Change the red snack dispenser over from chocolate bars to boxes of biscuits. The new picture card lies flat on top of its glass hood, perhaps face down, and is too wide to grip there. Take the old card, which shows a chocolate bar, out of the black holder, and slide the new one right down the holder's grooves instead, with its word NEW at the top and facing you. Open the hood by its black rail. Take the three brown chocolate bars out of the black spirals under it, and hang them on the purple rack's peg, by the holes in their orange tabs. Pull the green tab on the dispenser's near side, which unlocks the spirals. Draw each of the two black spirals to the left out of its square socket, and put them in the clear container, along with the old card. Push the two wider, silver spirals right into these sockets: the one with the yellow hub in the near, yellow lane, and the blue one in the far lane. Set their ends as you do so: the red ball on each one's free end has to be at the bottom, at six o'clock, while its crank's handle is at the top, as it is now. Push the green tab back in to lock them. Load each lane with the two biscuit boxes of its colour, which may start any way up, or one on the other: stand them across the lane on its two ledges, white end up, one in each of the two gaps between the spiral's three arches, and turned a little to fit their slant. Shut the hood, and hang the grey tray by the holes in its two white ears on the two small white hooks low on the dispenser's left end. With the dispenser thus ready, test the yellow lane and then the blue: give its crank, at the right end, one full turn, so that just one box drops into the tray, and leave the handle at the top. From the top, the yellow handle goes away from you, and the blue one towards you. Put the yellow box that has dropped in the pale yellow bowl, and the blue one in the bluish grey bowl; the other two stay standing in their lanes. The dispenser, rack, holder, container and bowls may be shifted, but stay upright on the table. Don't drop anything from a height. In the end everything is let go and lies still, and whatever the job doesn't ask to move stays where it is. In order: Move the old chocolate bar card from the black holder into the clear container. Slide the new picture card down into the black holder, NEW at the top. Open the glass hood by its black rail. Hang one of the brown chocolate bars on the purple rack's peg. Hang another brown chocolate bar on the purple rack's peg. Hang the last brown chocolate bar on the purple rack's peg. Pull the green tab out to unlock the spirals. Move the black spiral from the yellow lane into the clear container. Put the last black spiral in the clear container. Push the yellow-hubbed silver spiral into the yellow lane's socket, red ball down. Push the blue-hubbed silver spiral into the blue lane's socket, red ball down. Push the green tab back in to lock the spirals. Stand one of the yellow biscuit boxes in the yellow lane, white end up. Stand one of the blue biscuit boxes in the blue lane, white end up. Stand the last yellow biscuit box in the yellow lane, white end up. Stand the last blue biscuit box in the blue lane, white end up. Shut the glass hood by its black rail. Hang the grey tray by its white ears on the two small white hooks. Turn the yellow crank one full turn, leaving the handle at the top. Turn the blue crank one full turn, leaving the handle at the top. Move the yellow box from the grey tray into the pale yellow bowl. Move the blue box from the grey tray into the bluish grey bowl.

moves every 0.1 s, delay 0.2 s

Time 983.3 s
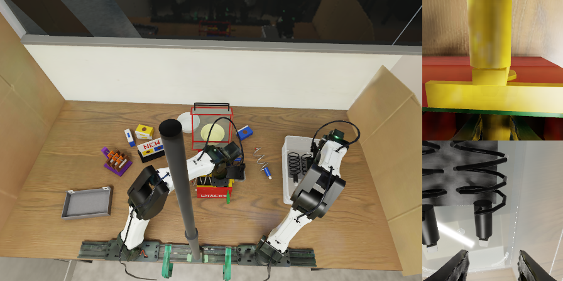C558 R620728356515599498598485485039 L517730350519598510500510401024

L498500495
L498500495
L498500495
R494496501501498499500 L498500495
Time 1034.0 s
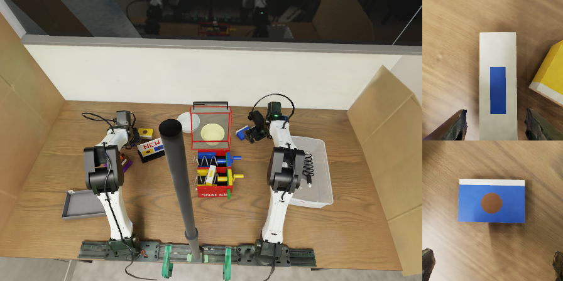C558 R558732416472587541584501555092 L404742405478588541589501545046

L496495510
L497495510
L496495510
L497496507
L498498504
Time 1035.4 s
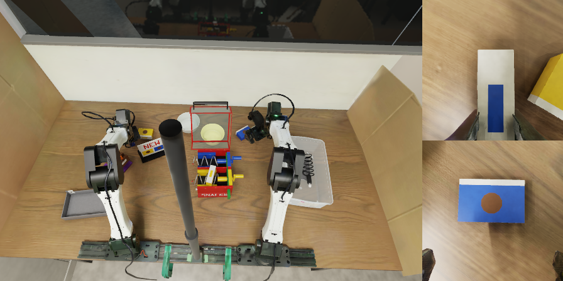C558 R558732416472587541584501555092 L403741408478587543589501545024

L501500500500500500476
L501491500
L501481500
L501469500
L502457502
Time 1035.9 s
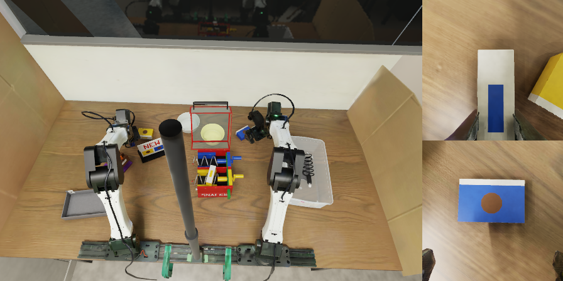C558 R558732416472587541584501555092 L403741407478588541589502545024

L510449501505500501490
L518442499507501502490
L532430494508500502490
L545420492509500503490
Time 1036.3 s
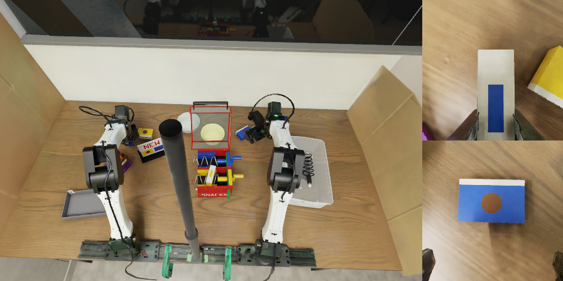C558 R558732416472587541584501555092 L405735405479591537590503544024

L555418489510499503490
L557421485511498503490
L560432480511497503490
L561441478511496503490
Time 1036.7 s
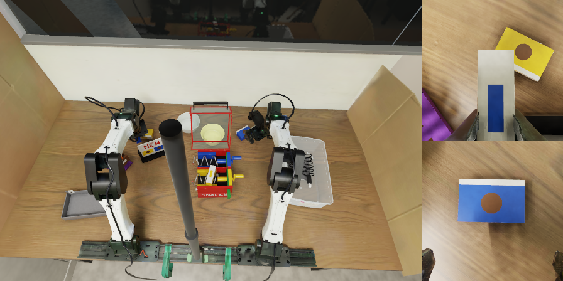C558 R558732416472587541584501555092 L423717400479590539592505539024

L564453475512496503490
L565460474513496502490
L565470471513495502490
L563481468512495502490
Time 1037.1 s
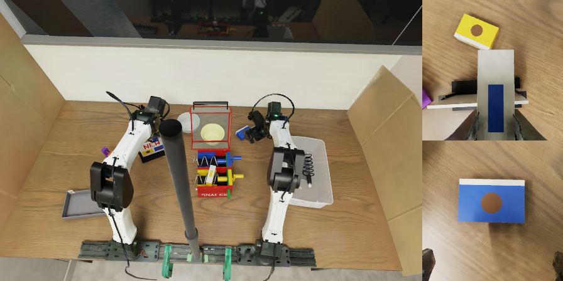C558 R558732416472587541584501555092 L447705393478586546594505535024

L562492467513495501490
L559499465512495501490
L558501467514495500490
L558501470515495499490
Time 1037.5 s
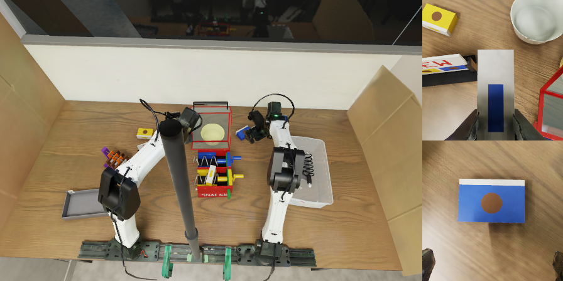C558 R558732416472587541584501555092 L473704382479582554595504531024

L554506473514496499490
L550511476513496499490
L537511482510496500490
L527506486509495499490
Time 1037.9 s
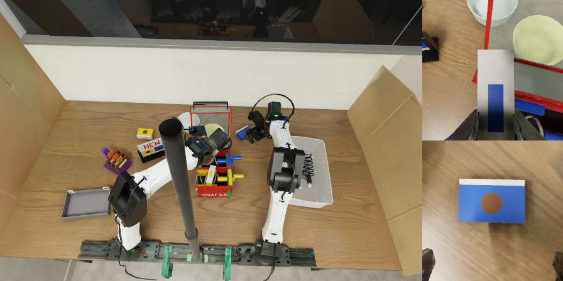C558 R558732416472587541584501555092 L497705372484575564596497527024

L513501495505495498490
L505497500502494497490
L499496503499495497490
L498499502497496497490
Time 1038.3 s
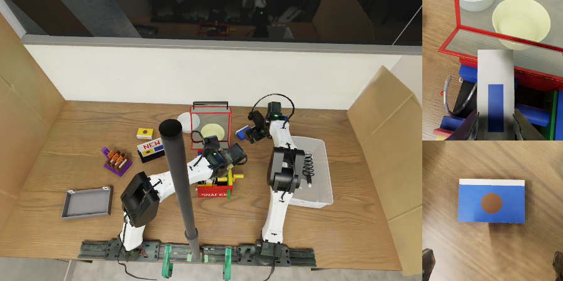C558 R558732416472587541584501555092 L504710368484574565596496528024

L498500501497497497490
L497499502499497498490
L497497501501497499490
L497495501501497499490
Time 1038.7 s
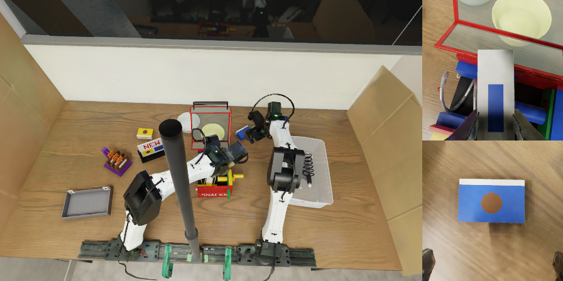C558 R558732416472587541584501555092 L505711368484577562596496529024

L496495501502497499490
L497495501502497499490
L497496501
L497496501
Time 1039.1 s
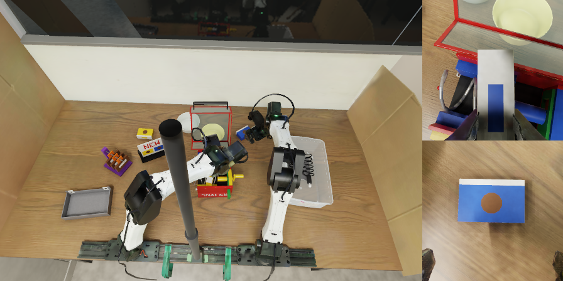C558 R558732416472587541584501555092 L505711368484577562595495530024

L497496502
L497496501
L498496501
L499497501
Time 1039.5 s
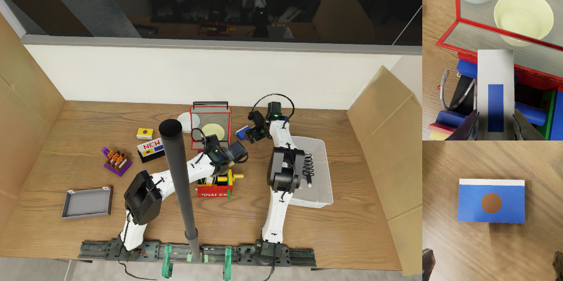C558 R558732416472587541584501555092 L504711368484576562595495531024

L499497500
L500498500
L500498500
hold
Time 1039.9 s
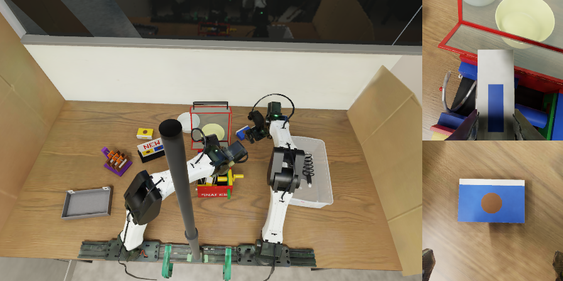C558 R558732416472587541584501555092 L504710369483576563595495532024

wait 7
L500502500
L500507501501500501490
L500510500
L498514498499500502490
L497516494497500503490
L497517491497501503490
L498516490497501503490
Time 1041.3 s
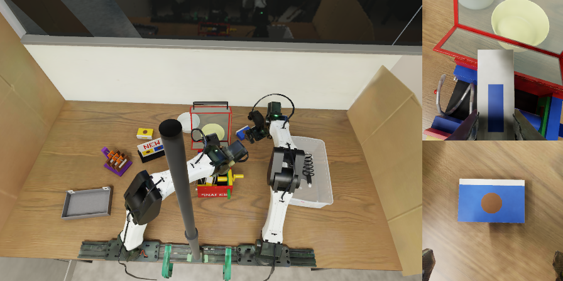C558 R558732416472587541584501555092 L505710370484575564595493532024

L499516488497500503490
L499513489497500502490
L499513489497500502490
L499513489497501502490
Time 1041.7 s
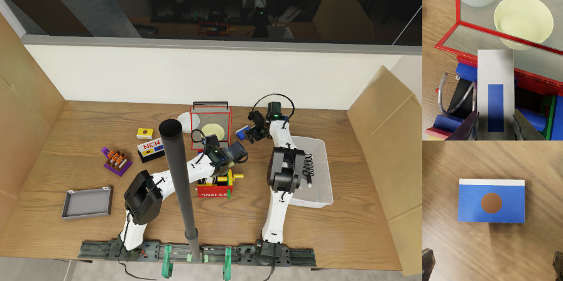C558 R558732416472587541584501555092 L504711369483575564594494532024

L499513490497501502490
L499514491495501502490
L500513492494501502490
L500515493492501501490
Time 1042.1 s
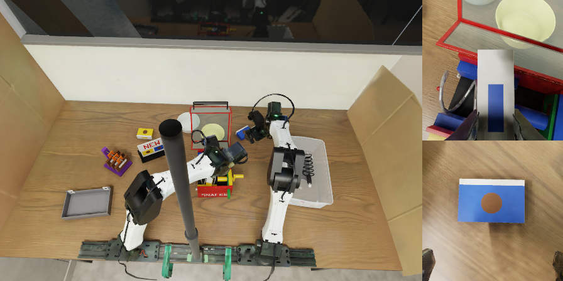C558 R558732416472587541584501555092 L504712369483576563594494533024

L503515496492501500490
L505514498491501499490
L504515502490501499490
L504518501491501500490
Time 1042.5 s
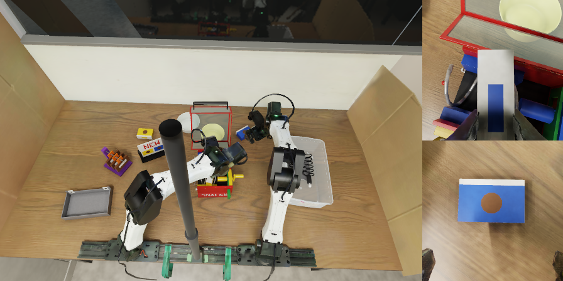C558 R558732416472587541584501555092 L504712367483579559595496532024

L504520499492502501490
L505519497494502502490
L504517497495502503490
L504516498495502503490
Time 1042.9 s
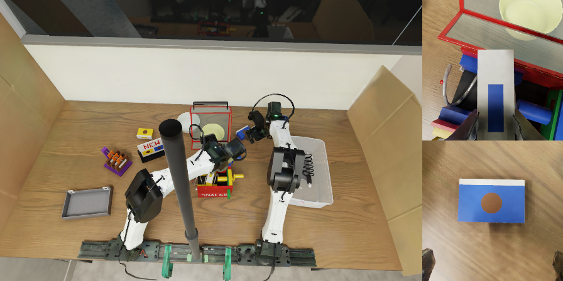C558 R558732416472587541584501555092 L504712368484581556594495533024

L504516497495502503490
L503514497496502502490
L502509498
L501504498
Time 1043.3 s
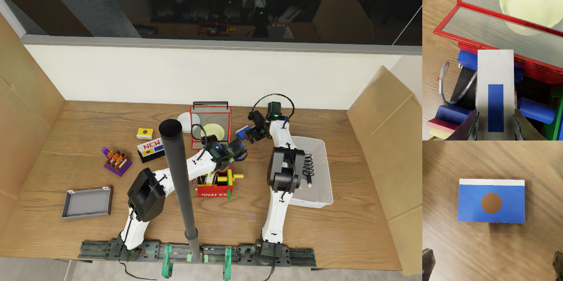C558 R558732416472587541584501555092 L504715368483582554594498533024

L501504498
L501504498
L501504498
L501503498
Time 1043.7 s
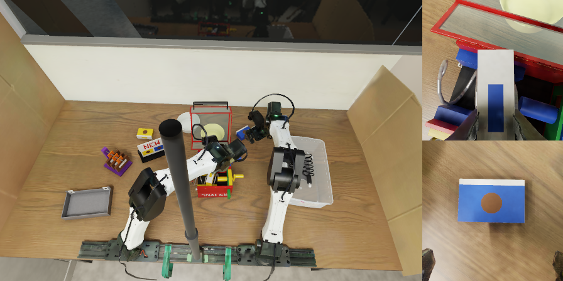C558 R558732416472587541584501555092 L504715368483583554595499532024

L500504498
L500503499
L500503499
L499503499
L499503498
L499502498
L499502499
L498502499
L499502499
L499502499
hold
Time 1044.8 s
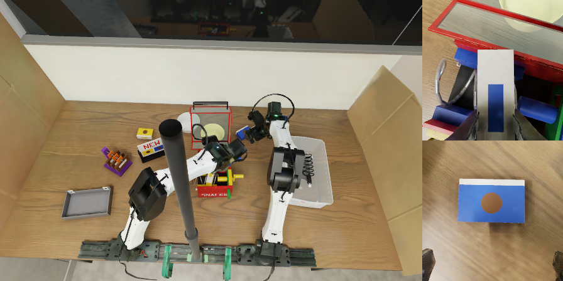C558 R558732416472587541584501555092 L504716368483583553595498532024

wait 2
L499501500498500500490
L499501501496500500490
L501501502494501499490
L504499503493501498490
L505498502495502498527
L506497502498502498527
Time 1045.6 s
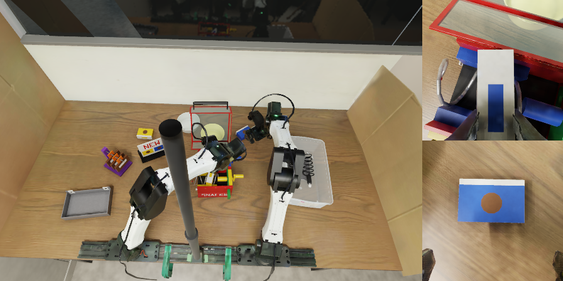C558 R558732416472587541584501555092 L504717368482586548594501533027

L506497502499502498520
L504493505
L504491506
L503491506503500499500
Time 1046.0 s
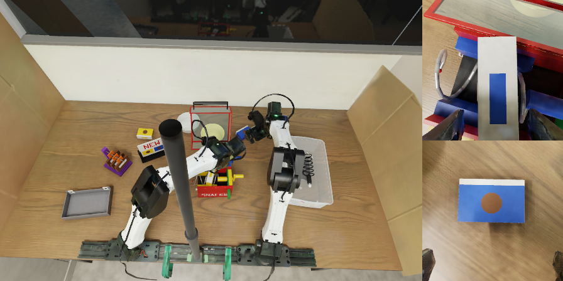C558 R558732416472587541584501555092 L504719366483588544595502531050

L503485501503500500500
L503480495
L505473490
L507468487503499499500
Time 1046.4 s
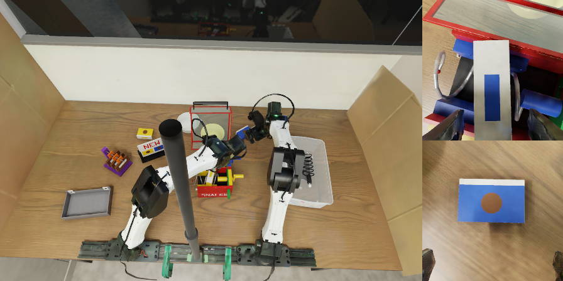C558 R558732416472587541584501555092 L504714366483588544595503531050

L507469487504499498500
L505470490504498497500
L492477500503499498500
L483481509504500497500
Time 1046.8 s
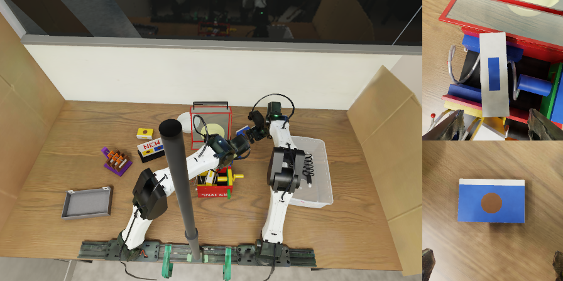C558 R558732416472587541584501555092 L505708362483588544596504529050

L465483518503503497510
L446482524501505499510
L432480528499508500512
L430481529498512500508
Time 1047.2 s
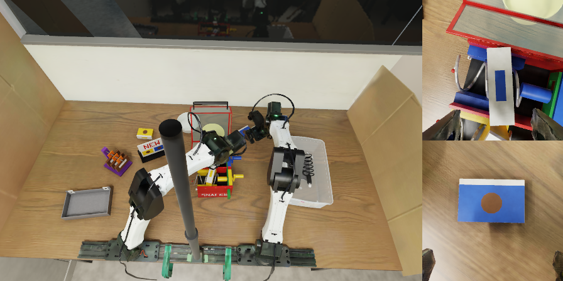C558 R558732416472587541584501555092 L498705368485588545596501529059

L430486528496514501511
L432489527495516501508
L435496527496517501511
L437500527496518500508
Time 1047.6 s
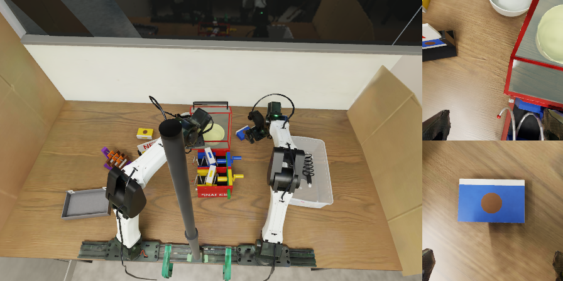C558 R558732416472587541584501555092 L473701382488589544597501524074

L439508526496518500511
L441515527497518500508
L446529528496518500507
L449542528494517500500
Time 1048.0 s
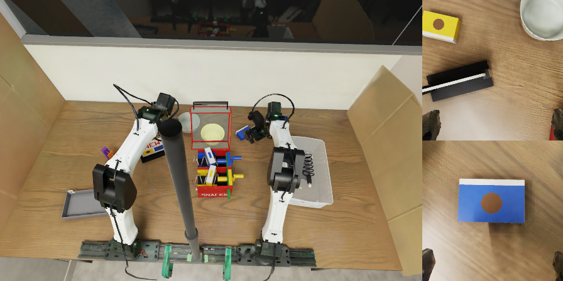C558 R558732416472587541584501555092 L449702394493590543599501515088

L454552526494516500500
L458554526496515499500
L464552522498514499500
L469552518498513498500
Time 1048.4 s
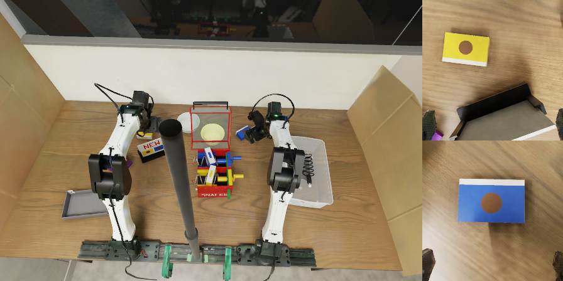C558 R558732416472587541584501555092 L429717405496592539600503504092

L479544512498510498500
L488538508498508498500
L497528507499506498500
L502523507499504498500
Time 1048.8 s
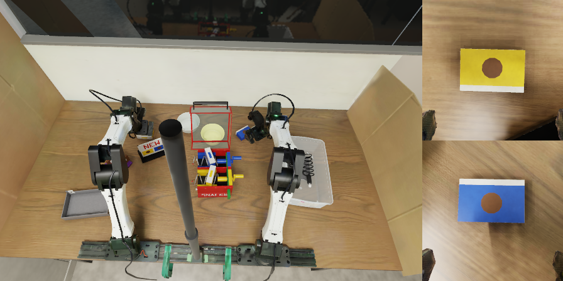C558 R558732416472587541584501555092 L419733411499593538600503495092

L503515504500502498500
L502507503
L502500502
L502500500
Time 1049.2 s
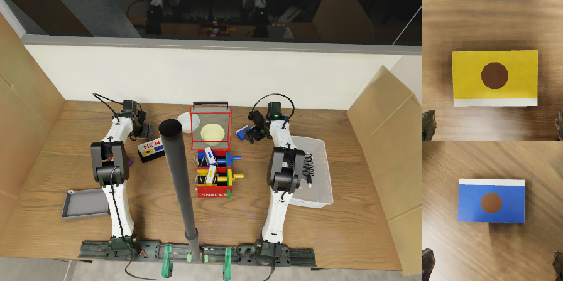C558 R558732416472587541584501555092 L419739413500593536600502492092

L503500500
L502500500
L502501499
L501501498
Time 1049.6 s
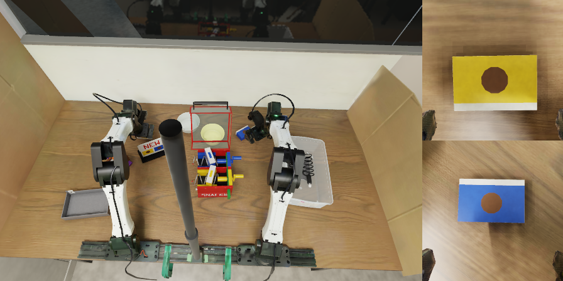C558 R558732416472587541584501555092 L419738413501593537600502492092

L501501498
L500501498
hold
hold
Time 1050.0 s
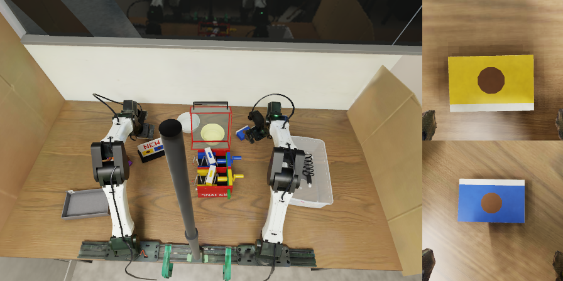C558 R558732416472587541584501555092 L420739413502593537600501492092

L500498500
L500498500
L499498500
L499503503
L499509505
L499513507
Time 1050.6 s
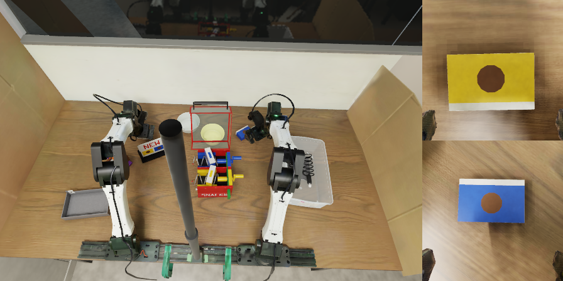C558 R558732416472587541584501555092 L420739413502593537600501492092

L499518505
L499522504
L499518503
L499516504
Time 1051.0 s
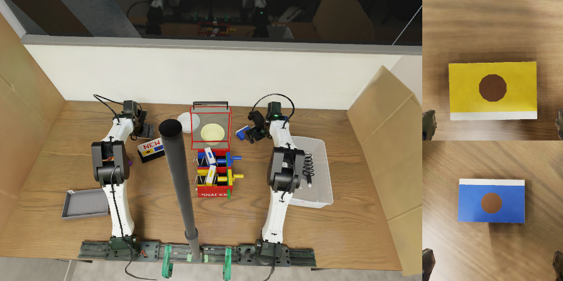C558 R558732416472587541584501555092 L419741415502592539600501492092

L499514505
L499515506
L498515507
L498512507
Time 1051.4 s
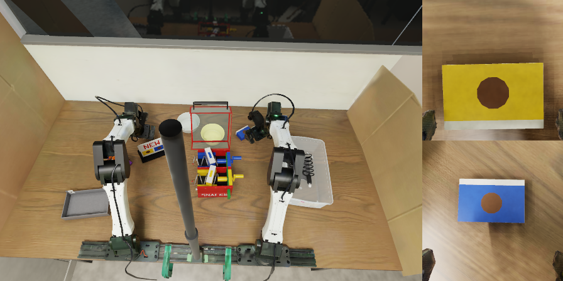C558 R558732416472587541584501555092 L419744415502593538600501492092

L498508507
L499503508
L499500508
L499500508
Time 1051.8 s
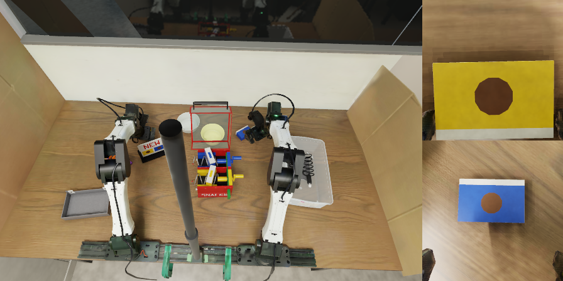C558 R558732416472587541584501555092 L419747415502593536600501492092

L499501506
L500502503
hold
hold
